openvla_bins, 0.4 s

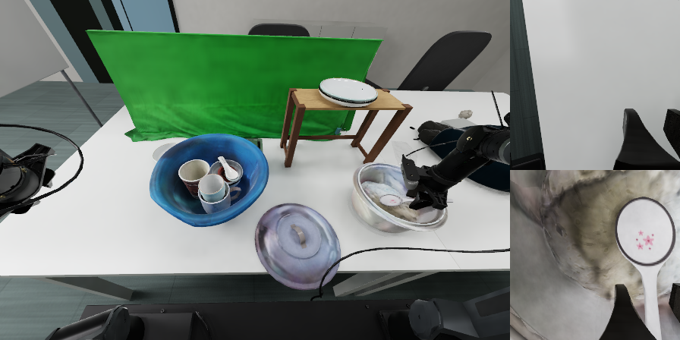R 482 91 524, -2 69 73, 36 -67 64, 40. L -420 42 330, -53 26 81, 20 -89 42, 27. Camera 527, 3 -68 -73

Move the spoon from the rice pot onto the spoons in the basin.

129 127 128 128 129 128 0 128 128 128 128 128 128 71
